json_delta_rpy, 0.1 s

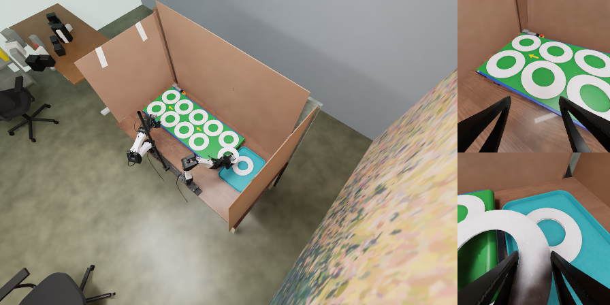R 395 -436 108, 75 -24 -62, -31 -95 0, 48. L 208 355 213, 75 37 -54, 44 -90 0, 72. Camera -278 -984 2001, 34 30 -89, 66 -75 0

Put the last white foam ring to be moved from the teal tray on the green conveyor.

{"right": {"position": {"x": -4.3, "y": 13.7, "z": -0.4}, "rotation": {"roll": 0.0, "pitch": 0.1, "yaw": 1.5}, "grip": 0.47}}
